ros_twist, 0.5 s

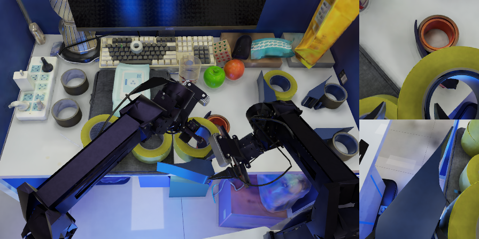R 226 -174 160, -11 81 -58, 99 13 0, 41. L 364 -134 177, 35 -44 -83, -80 -60 -2, 43. Camera -14 -3 858, 49 -15 -86, -20 -98 6

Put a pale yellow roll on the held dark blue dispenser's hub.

right_twist: {linear: {x: -0.001, y: 0.000, z: -0.001}, angular: {x: -0.01, y: 0.01, z: 0.01}}
right_gripper: {position: 0.000}
left_twist: {linear: {x: -0.011, y: 0.027, z: 0.087}, angular: {x: -0.03, y: -0.01, z: -0.09}}
left_gripper: {position: 0.044}
